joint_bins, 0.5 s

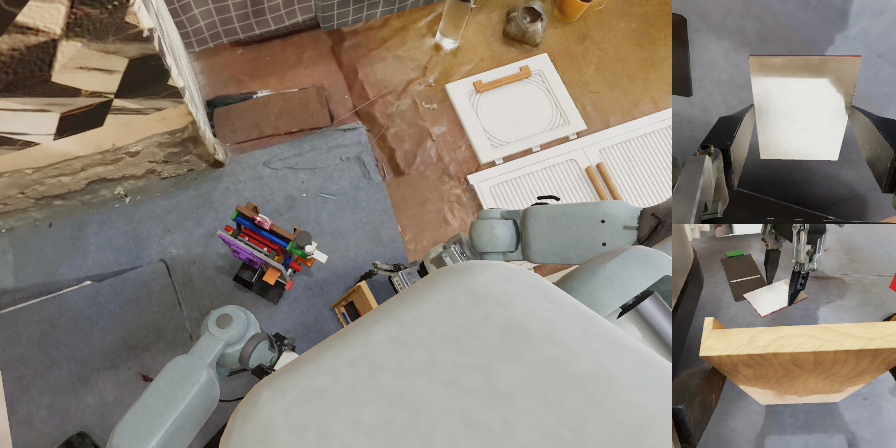R joints -68 29 -26 94 14 27 -28, 182 -98 171, 8 88 -47, 100 -6 6, 95. L joints 42 -50 43 -101 -135 3 -71, 178 95 80, -21 -11 -97, 48 -88 0, 59. Camera 98 18 1202, 25 -15 -96, -52 -85 0

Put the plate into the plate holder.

123 138 134 117 126 132 123 209 120 130 138 128 123 124 132 120
